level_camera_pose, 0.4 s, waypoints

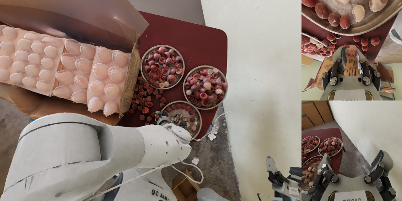R 501 407 -237, 28 29 91, 95 2 -30, 126. L 43 615 -112, -17 97 19, -41 11 -90, 30. Camera 704, 0 100 -4, 100 0 0
R625602191528529591595502470126 L511654222483597519459511410030

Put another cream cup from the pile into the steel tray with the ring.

L540657205507599514462515409024
